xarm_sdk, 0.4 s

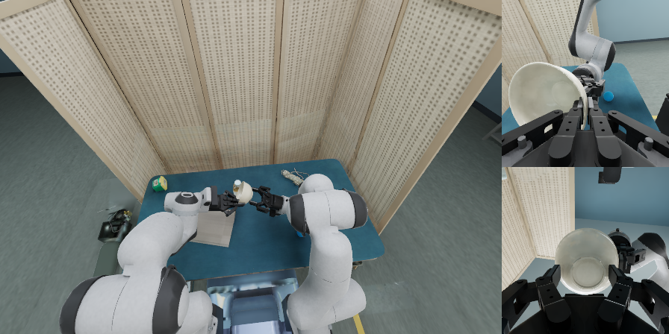R 467 -53 276, 18 91 37, -98 20 -2, 66. L 420 6 297, 8 -93 -36, -99 -5 -11, 5. Camera -50 -19 1123, 64 -4 -77, -10 -100 -3
right.set_servo_cartesian([467.4, -52.9, 276.4, -2.4, 68.3, 76.0])
right.set_gripper_position(656)
left.set_servo_cartesian([420.4, 5.7, 296.7, -163.6, -68.0, -102.5])
left.set_gripper_position(53)

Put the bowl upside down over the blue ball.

right.set_servo_cartesian([463.9, -53.7, 274.8, -0.1, 68.1, 77.7])
left.set_servo_cartesian([420.1, 5.2, 296.6, -163.6, -68.0, -102.5])
left.set_gripper_position(2)
